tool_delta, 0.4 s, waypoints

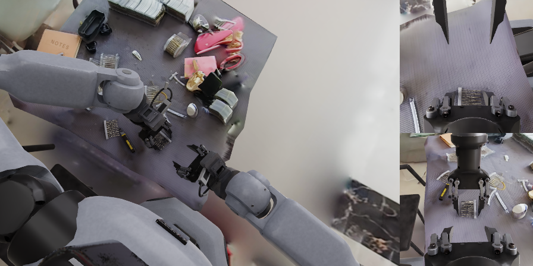R -53 890 191, -53 71 46, 66 0 75, 60. L -113 958 245, 22 95 -20, -66 0 -75, 53. Camera 970, 0 96 28, 100 0 0

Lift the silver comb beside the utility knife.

R509499548500500500499 L457501400499522500504
